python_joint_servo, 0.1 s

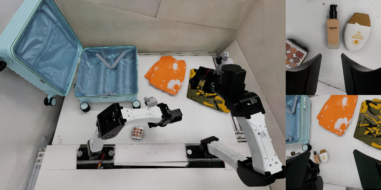R joints 17 54 79 -54 5 23, 250 -232 348, 86 18 -48, 3 -95 -30, 95. L joints -73 116 89 -69 -34 -98, 171 -19 68, 51 25 -82, 40 -92 -3, 43. Camera -169 32 941, 51 0 -86, -1 -100 -1
right.servo_j([0.297, 0.941, 1.379, -0.936, 0.087, 0.396])
right.gripper.move(0.095)
left.servo_j([-1.279, 2.022, 1.560, -1.207, -0.602, -1.710])
left.gripper.move(0.043)

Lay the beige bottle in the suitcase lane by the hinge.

right.servo_j([0.291, 0.937, 1.364, -0.902, 0.072, 0.390])
left.servo_j([-1.280, 2.015, 1.560, -1.204, -0.611, -1.711])
